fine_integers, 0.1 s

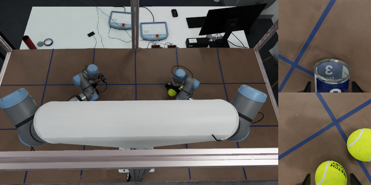R 501 -323 39, 0 0 -100, -52 -86 0, 87. L 516 358 45, -12 18 -98, -85 -53 0, 87. Camera -243 4 1575, 44 -2 -90, -3 -100 1
50136,-32297,3892,-30235,8392,33,8706,51616,35773,4485,-26430,14663,2950,8702

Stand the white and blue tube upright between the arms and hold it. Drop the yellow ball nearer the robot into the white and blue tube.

50150,-32421,2789,-30251,8425,19,8706,51542,35696,3282,-26407,14680,2959,8702
